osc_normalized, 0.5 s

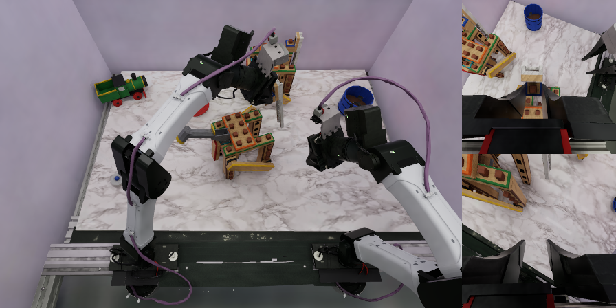R 246 -200 192, 54 39 -75, 55 -83 -3, 49. L 395 -62 283, 29 -80 -53, -93 -36 3, 31. Camera -107 49 848, 48 -1 -88, -1 -100 0

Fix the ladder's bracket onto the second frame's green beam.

[-0.003, -0.105, -0.094, 0.030, -0.079, -0.233, -0.14, 0.074, 0.020, -0.177, 0.175, 0.011, -0.053, 1.00]
